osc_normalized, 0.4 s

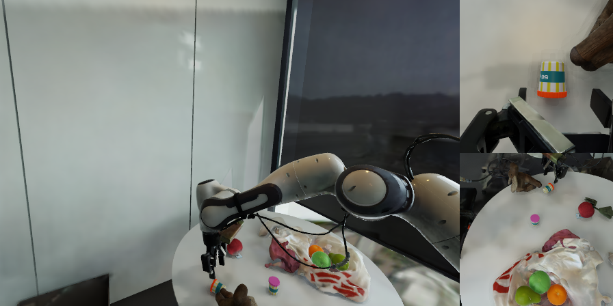R 601 340 92, -15 -15 -98, -73 69 0, 72. Camera 2 529 639, 94 -32 -14, -32 -95 7

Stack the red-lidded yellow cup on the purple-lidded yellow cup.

[0.000, -0.003, -0.004, 0.000, 0.000, 0.000, -0.62]
